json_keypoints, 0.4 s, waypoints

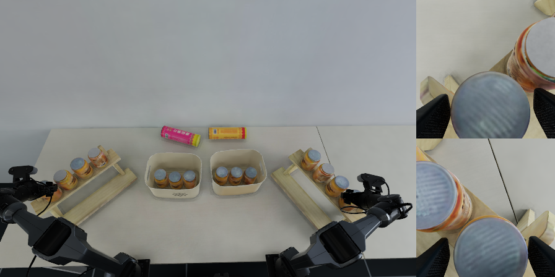R 214 -586 210, 44 -14 -88, -30 -95 0, 74. L 295 645 211, 52 5 -86, 8 -100 -1, 73. Camera -84 21 1085, 57 -3 -82, -4 -100 1
{"right": {"points": [160.6, -568.6, 315.8, 228.0, -541.2, 209.5, 199.9, -630.5, 209.9]}, "left": {"points": [233.6, 638.5, 313.8, 299.4, 598.1, 210.8, 291.6, 691.1, 211.6]}}

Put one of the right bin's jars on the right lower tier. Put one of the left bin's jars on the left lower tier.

{"right": {"points": [154.4, -566.7, 339.7, 221.7, -538.1, 233.7, 194.9, -627.6, 233.7]}, "left": {"points": [228.5, 637.2, 334.9, 293.6, 597.1, 231.4, 286.0, 689.8, 232.5]}}
